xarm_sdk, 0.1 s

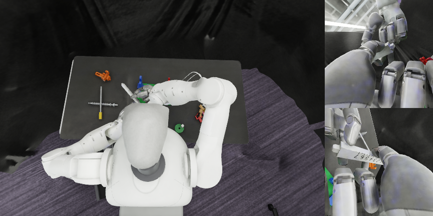R 385 104 198, -23 89 -40, -57 21 80, 18, tips -37 -85 194, -35 -110 193, -17 -77 100, 3 -78 93, 23 -84 83. L 351 79 180, 33 -72 61, 61 -33 -72, 18, tips -42 81 195, -41 107 195, -20 75 101, 1 77 96, 18 80 85. Camera -9 -42 1240, 30 -2 -95, -2 -100 1
right.set_servo_cartesian([385.3, 104.3, 198.4, 116.6, 27.1, -152.7])
right.set_gripper_position(156)
right.move_thumb(-36.5, -85.5, 194.0)
right.move_index(-34.5, -109.6, 193.2)
right.move_middle(-17.2, -77.3, 99.8)
right.move_ring(2.7, -78.4, 93.2)
right.move_little(22.6, -83.7, 83.4)
left.set_servo_cartesian([351.1, 79.2, 180.4, -49.5, 19.6, -139.6])
left.set_gripper_position(155)
left.move_thumb(-42.2, 81.4, 195.2)
left.move_index(-40.9, 107.4, 195.4)
left.move_middle(-19.7, 74.9, 100.6)
left.move_ring(0.8, 77.0, 95.7)
left.move_little(18.1, 80.3, 85.4)

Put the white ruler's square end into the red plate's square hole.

right.set_servo_cartesian([385.3, 104.2, 198.5, 116.7, 27.1, -152.8])
right.set_gripper_position(0)
left.set_servo_cartesian([351.2, 79.2, 180.5, -49.5, 19.6, -139.7])
left.set_gripper_position(319)
left.move_thumb(-42.2, 81.3, 195.3)
left.move_ring(0.8, 76.9, 95.7)
left.move_little(18.0, 80.4, 85.3)
